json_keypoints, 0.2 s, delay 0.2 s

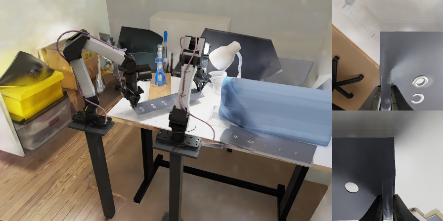R 413 -230 80, 0 0 -100, 73 -69 0, 9. L 124 50 84, 0 -3 -100, 73 -68 1, 9. Camera -858 -477 816, 77 28 -57, 34 -94 0
{"right": {"points": [412.4, -229.7, 199.5, 402.3, -219.8, 79.5, 423.1, -239.4, 79.6]}, "left": {"points": [125.0, 53.6, 203.9, 134.9, 40.8, 84.2, 113.9, 60.2, 83.8]}}

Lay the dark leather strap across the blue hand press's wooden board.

{"right": {"points": [419.6, -224.9, 200.7, 410.6, -215.7, 80.9, 424.3, -232.5, 80.5]}, "left": {"points": [166.0, 92.5, 202.1, 171.5, 84.2, 82.0, 158.0, 101.1, 82.2]}}
